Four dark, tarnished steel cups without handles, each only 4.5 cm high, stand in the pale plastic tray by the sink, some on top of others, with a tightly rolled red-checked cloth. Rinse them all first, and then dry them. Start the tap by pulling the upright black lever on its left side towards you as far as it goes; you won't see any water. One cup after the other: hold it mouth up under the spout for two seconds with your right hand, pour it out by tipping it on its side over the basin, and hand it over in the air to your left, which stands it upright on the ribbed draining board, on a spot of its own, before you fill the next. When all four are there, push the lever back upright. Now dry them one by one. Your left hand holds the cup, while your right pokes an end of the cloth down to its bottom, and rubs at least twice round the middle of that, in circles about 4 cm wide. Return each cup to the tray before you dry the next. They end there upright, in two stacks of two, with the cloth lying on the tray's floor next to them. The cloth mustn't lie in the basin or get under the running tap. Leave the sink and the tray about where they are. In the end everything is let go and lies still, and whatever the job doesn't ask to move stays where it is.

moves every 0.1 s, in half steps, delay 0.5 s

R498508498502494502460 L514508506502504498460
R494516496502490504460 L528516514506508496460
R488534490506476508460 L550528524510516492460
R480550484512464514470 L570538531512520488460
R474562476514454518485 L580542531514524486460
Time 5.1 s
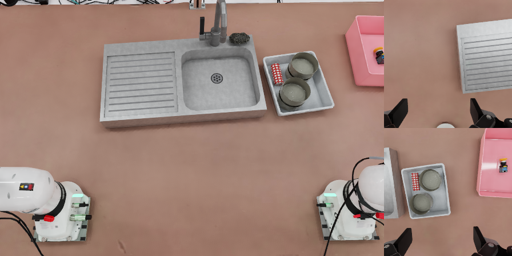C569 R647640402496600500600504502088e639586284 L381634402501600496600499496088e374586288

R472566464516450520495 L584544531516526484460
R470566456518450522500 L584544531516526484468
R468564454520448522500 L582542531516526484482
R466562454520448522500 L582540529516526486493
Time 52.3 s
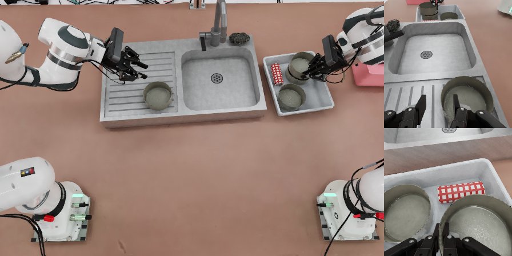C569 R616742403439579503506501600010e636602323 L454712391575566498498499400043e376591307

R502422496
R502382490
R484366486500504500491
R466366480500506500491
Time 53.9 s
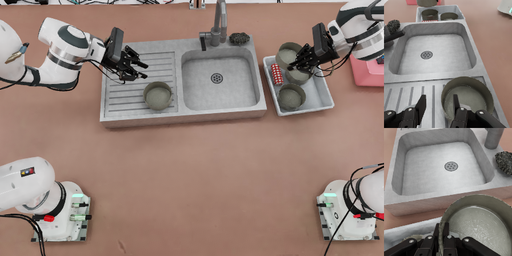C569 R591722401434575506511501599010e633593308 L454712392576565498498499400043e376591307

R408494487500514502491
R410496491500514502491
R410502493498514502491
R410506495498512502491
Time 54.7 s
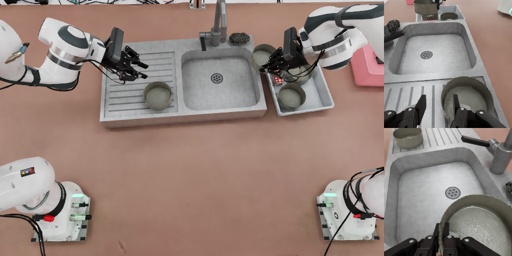C569 R561721398430571514520500598010e625594307 L454712392576565498498499400043e376592307

R400524517498508500491
R404528519500508500491
R428522519500506498491
R436520519500506498491
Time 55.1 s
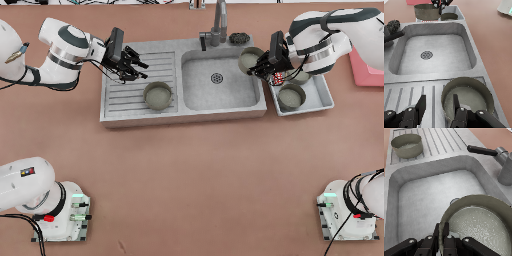C569 R548722396430570515522501597010e621595309 L454712392576565498498499400043e376592307

R442518519500506498491
R454512516500506498491
R456512514500506498491
R458510512498506498491
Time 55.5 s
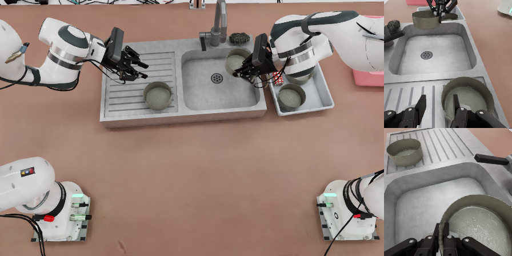C569 R537725396429569516523501597010e617598312 L454712392576565498498499400043e376592307

R464508510498508498491
R466508510498508498491
R468508510500506498491
R468508510500506498491
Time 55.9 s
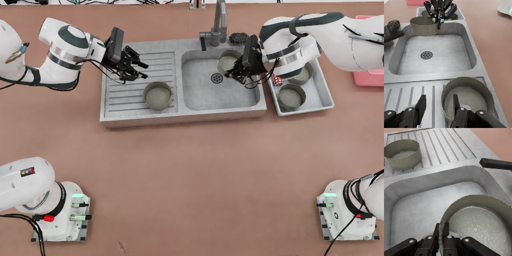C569 R531727397430569516523501597010e614601315 L454712392576565498498499400043e376592307

R474506510500506498491
R474506508500506498491
R472506508500506498491
R472506508500506498491
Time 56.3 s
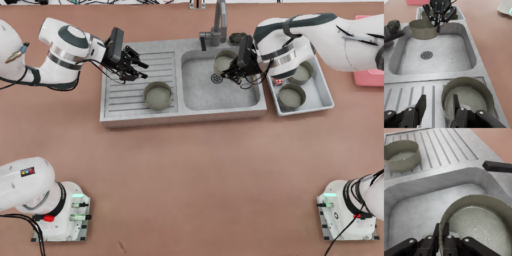C569 R527728398430569516523501597010e612602317 L454712392576565498498499400043e376592307

R476504508498506498491
R480504508498506498491
R486502508498508498491
R488502506500506498491
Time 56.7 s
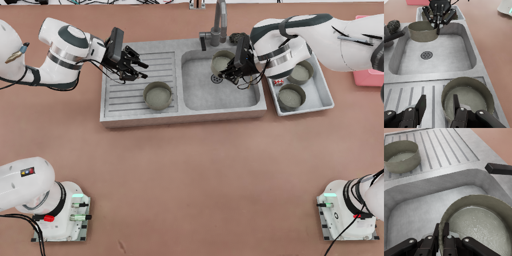C569 R525729398430569516523501597010e610604318 L454712392576565498498499400043e376592307

R488500506500506498491
R488500506500506498491
R488500506500506498491
R488500506500506498491
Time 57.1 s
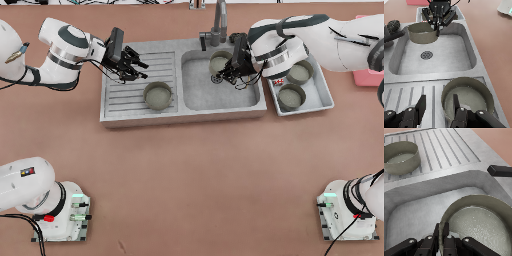C569 R523729398430569516523501597010e610604318 L454712392576565498498499400043e376592307

R488500504500506498491
R488500504
R492502502
R496502502
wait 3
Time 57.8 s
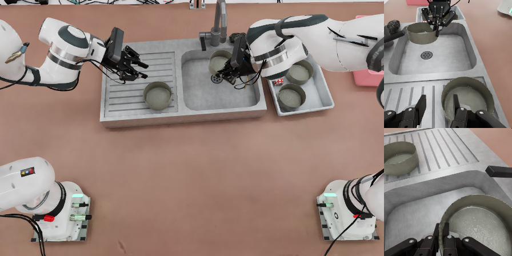C569 R522729399430570517524501597010e609604318 L454712392576565498498499400043e376592307

hold
hold
hold
hold
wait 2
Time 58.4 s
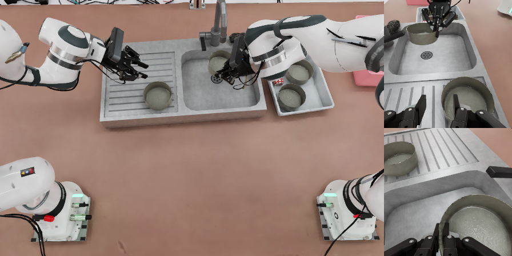C569 R522729399431570518525501597010e609605318 L454712392576565498498499400043e376592307

hold
R502496500494502502491
R502494500488504504491
R504488498474508508491
R504482494464510512491
R510478494456510514491
R516476494452512516491
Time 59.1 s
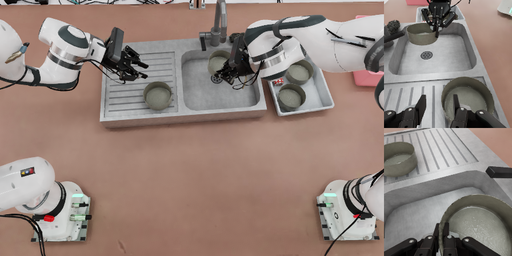C569 R522729399431570518526502596010e609605318 L454712392576565498498499400043e376592307

R520474494448512516491
R520472490448512516491
R520472488448512514491
R518472488448512514491
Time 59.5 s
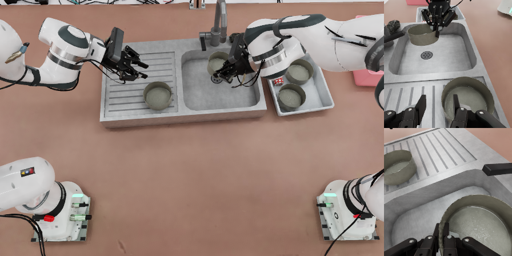C569 R520728399428568511534521592010e610605319 L454712392576565498498499400043e376592307

R518472486446512514491
R518474486446512514491
R520476486446512514491
R520478486446512516491
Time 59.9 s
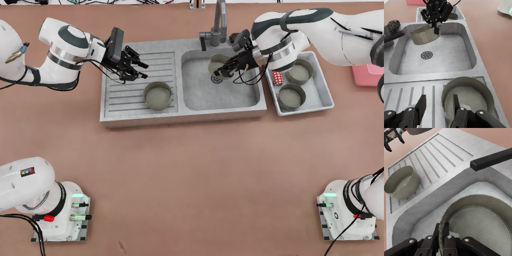C569 R521724399422563501539546580010e613605321 L454712392576565498498499400043e376592307

R518480486446510516491
R518480488446512516491
R516480490446512516491
R516476490446514516491
